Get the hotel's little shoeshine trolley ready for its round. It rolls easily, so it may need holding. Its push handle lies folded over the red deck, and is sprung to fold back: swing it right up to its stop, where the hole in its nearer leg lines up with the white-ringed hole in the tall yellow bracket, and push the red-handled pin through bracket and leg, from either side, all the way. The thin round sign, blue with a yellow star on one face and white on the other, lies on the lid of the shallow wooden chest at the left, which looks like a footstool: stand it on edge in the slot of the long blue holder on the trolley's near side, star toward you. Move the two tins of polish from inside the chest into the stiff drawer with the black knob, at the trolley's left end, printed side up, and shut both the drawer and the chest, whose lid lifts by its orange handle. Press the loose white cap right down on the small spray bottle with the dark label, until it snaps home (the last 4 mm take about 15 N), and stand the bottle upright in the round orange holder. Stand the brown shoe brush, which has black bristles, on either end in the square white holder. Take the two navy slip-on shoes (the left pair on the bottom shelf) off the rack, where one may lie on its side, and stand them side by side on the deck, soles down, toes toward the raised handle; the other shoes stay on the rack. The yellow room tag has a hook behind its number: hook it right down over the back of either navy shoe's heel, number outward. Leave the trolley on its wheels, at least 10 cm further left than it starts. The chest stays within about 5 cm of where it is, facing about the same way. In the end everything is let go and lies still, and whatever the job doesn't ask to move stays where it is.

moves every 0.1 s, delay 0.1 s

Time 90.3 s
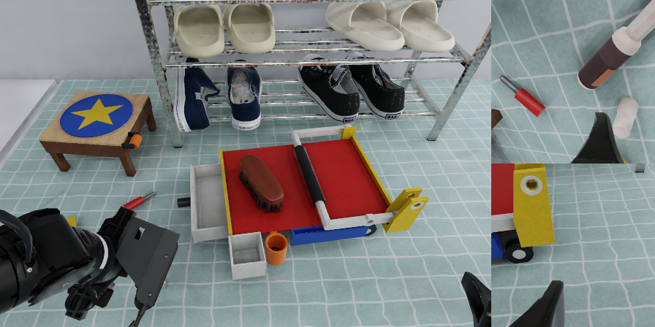C546 R586603296501537593600502499100 L450615308486590541460532414058

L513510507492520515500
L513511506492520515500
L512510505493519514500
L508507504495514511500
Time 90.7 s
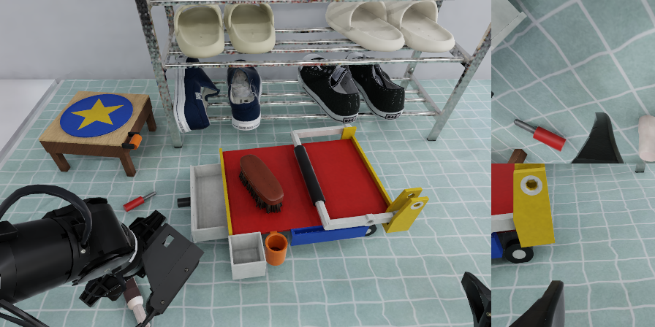C546 R586603296501537593600502499100 L455618310482591537438518424058

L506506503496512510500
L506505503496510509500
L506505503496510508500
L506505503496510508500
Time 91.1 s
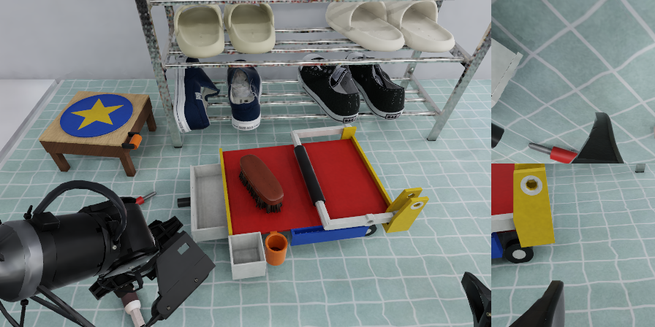C546 R586603296501537593600502499100 L458621311478591535428509431058

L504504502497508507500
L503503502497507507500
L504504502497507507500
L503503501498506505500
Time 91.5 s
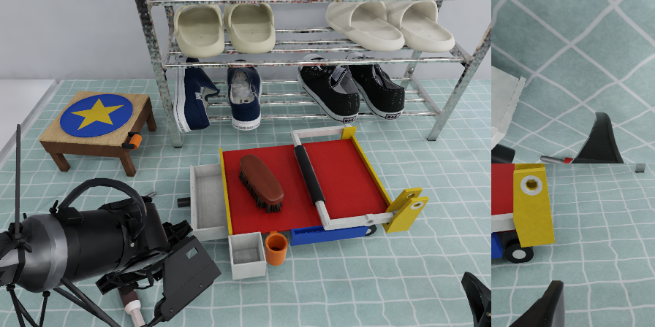C546 R586603296501537593600502499100 L459622311476591534423504436058

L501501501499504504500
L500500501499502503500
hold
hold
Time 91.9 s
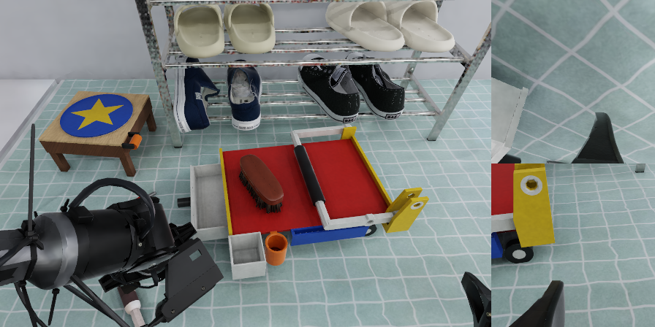C546 R586603296501537593600502499100 L459622311476591534421502438058

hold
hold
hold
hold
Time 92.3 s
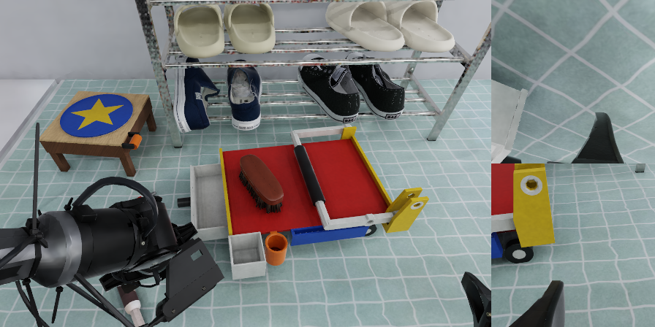C546 R585603296501537593600502499100 L459622311475591533421500438058

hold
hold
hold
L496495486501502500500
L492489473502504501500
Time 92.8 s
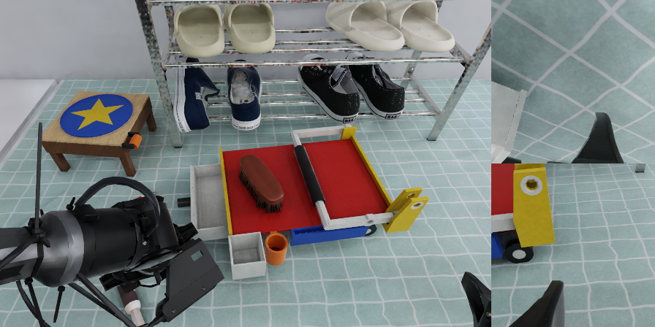C546 R585603296501537593600502499100 L459622311475591534420500440058

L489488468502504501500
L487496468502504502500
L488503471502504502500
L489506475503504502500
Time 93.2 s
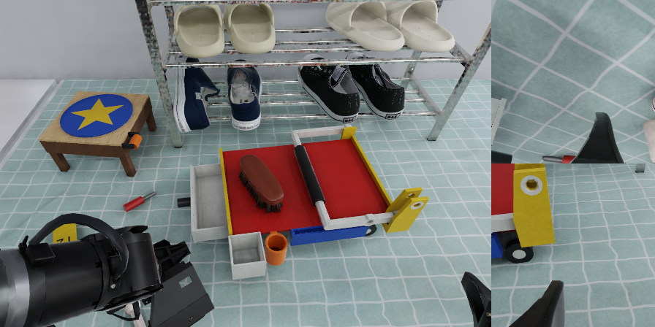C546 R585603296501537593600502499100 L457619301475589538416499446058

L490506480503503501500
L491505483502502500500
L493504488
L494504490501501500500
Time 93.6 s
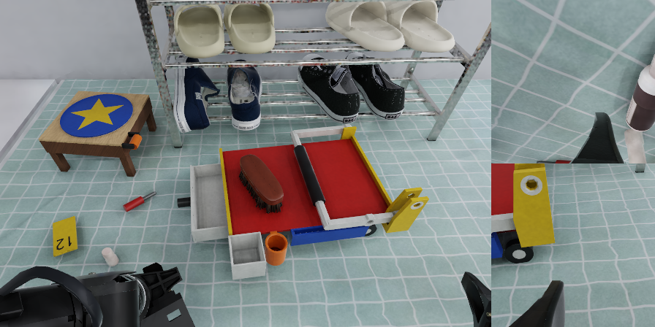C546 R585603296501537593600502499100 L455621295476588541414500450058

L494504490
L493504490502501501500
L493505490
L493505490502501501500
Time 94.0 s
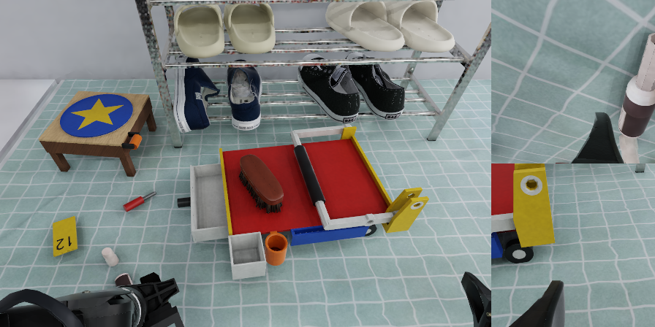C546 R585603296501537593600502499100 L454622293476587543412499452058

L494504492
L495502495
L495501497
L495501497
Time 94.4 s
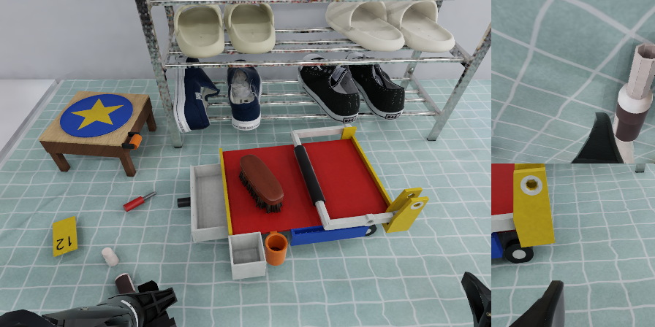C546 R585603296501537593600502499100 L454622292476587544411499453058

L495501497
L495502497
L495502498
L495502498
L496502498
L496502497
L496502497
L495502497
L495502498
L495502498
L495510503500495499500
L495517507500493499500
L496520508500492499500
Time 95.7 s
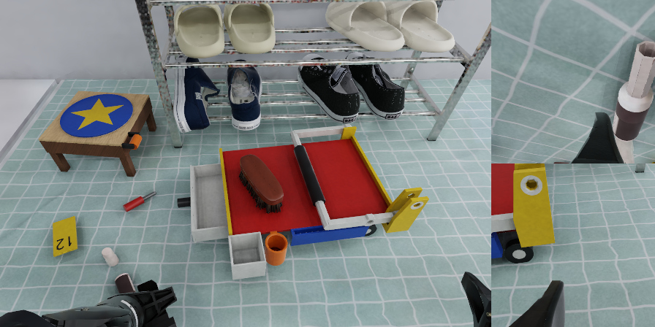C546 R585603296501537593600502499100 L453625293474586544413499450058

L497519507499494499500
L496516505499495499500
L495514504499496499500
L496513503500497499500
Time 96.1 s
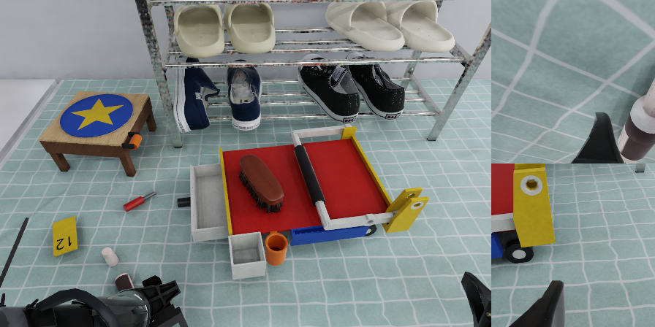C546 R585603296501537593600502499100 L453629296473586542415499447058

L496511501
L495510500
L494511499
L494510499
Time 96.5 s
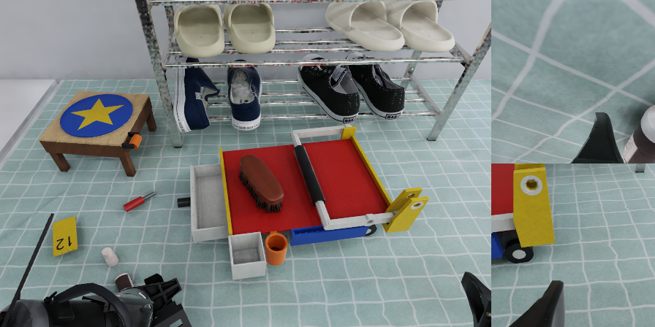C546 R585603296501537593600502499100 L453631297472586543416500446058

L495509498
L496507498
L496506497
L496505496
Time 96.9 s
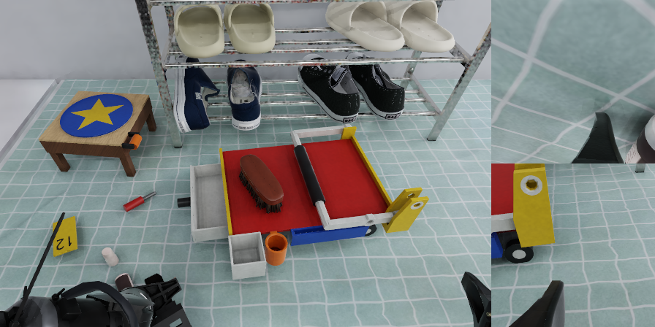C546 R585603296501537593600502499100 L453632298473586543415500447058

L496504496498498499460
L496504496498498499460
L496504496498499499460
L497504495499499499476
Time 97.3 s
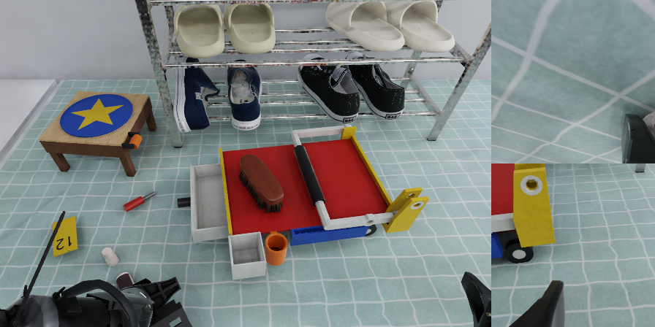C546 R585603296501537593600502499100 L452632298472586543416500446024

L497504495499499499477
L497504495498499499477
L496504495
L497504495
L497504495
L497504495
L497504495
L497504495
L497504495
L497504496
L497503496
L497502497
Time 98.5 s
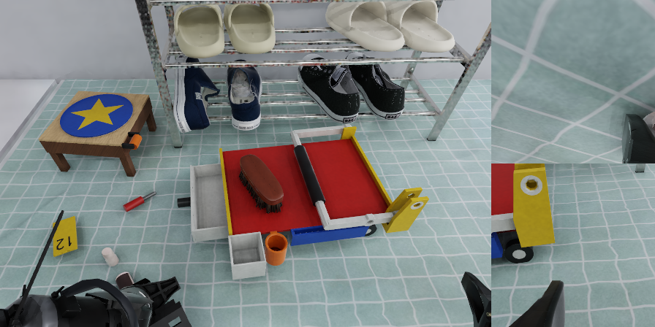C546 R585603296501537593600502499100 L452632298473586543416500446024

L498502497
L498503497
L497503496
L497503496
L498502497
L498502497
L498502497
L497503496
L497489496
L498476496
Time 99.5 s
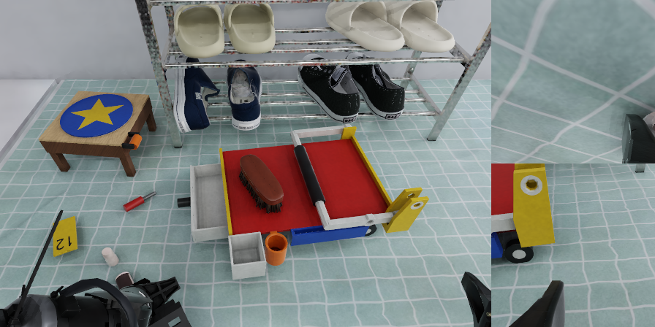C546 R585603296501537593600502499100 L452631297474587542415500447024

L501467497500497498490
L505463500501495495490
L512472500502491490490
L517482499501488485490
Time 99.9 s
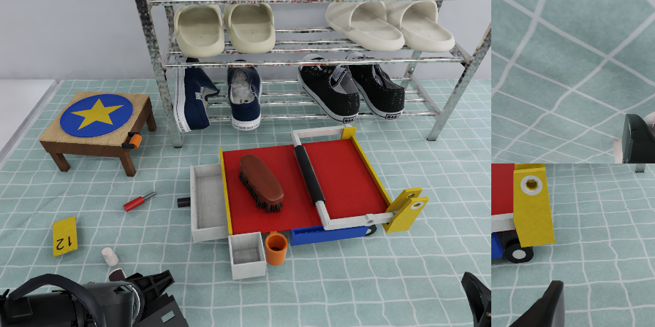C546 R585603296501537593600502499100 L454623296477588541419506442024

L520488499502486482490
L523489500502485480490
L526489502502484478490
L529488503503484477490
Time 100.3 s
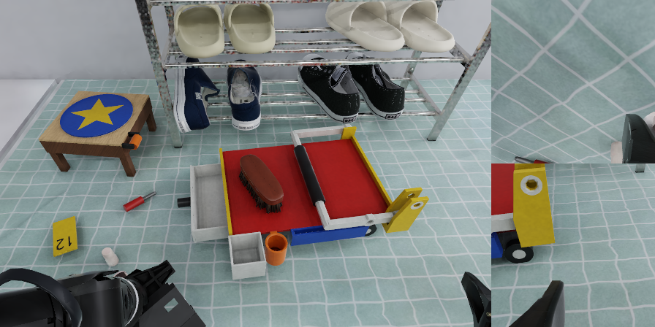C546 R585603296501537593600502499100 L458621295486591538429517432024

L529486504503484477490
L529484504502484477490
L529483505502485477490
L529482505502485477490
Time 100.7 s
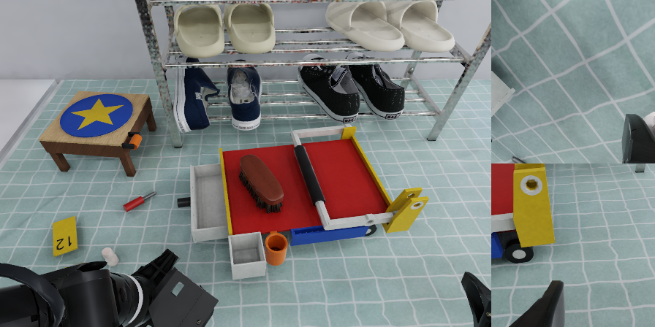C546 R585603296501537593600502499100 L466618295501592538449533421024

L528480506501485477490
L528478506501484477490
L528476507501484477490
L528475507501484476490
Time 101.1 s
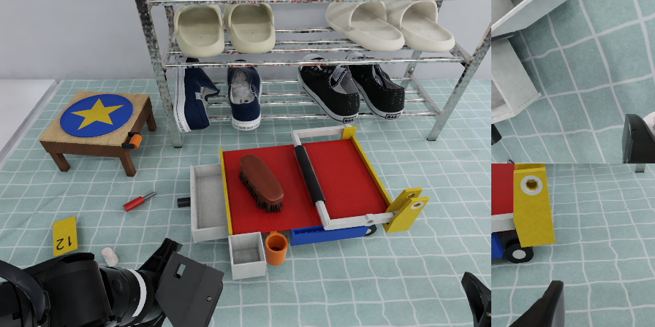C546 R585603296501537593600502499100 L472615296513591539467541415024

L528473507501485476490
L527472507500485476490
L526470508500485476490
L526468508500486475490
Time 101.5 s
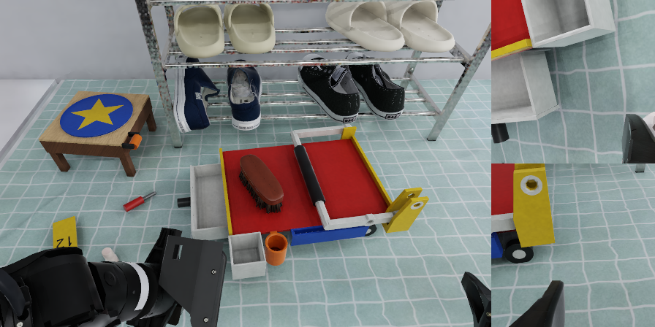C546 R585603296501537593600502499100 L479610297526587541491545411024

L525467509500486475490
L524465509499486475490
L523464509499486475490
L522462509499486475490
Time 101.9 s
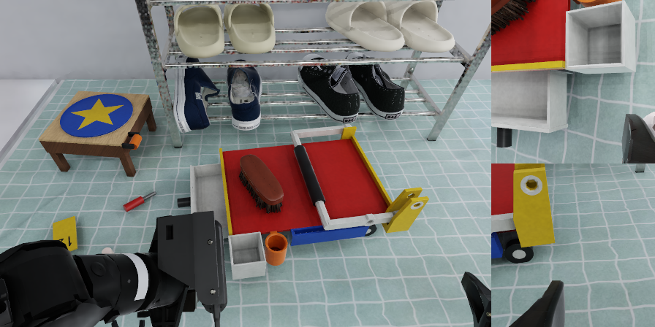C546 R585603296501537593600502499100 L485603298539581544514542410024

L521463511499486475490
L521463514499486475490
L525469522500485475490
L529475530500485475490
